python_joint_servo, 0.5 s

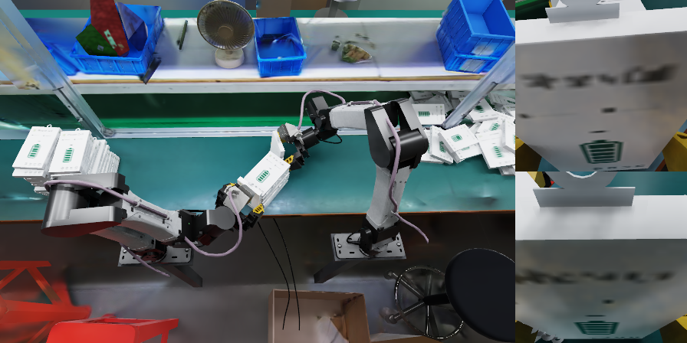R joints 18 114 66 -35 -62 -81, 288 -57 62, -23 86 -46, 97 25 -1, 77. L joints -84 76 7 39 -38 -16, 134 44 66, 69 -61 -38, -68 -73 -5, 78. Camera -194 40 843, 47 -3 -88, -3 -100 2
right.servo_j([0.323, 1.988, 1.144, -0.603, -1.078, -1.410])
right.gripper.move(0.077)
left.servo_j([-1.460, 1.320, 0.126, 0.680, -0.669, -0.282])
left.gripper.move(0.078)

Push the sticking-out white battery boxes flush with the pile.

right.servo_j([0.376, 1.975, 1.138, -0.633, -1.157, -1.395])
right.gripper.move(0.060)
left.servo_j([-1.451, 1.272, 0.173, 0.667, -0.701, -0.275])
left.gripper.move(0.060)
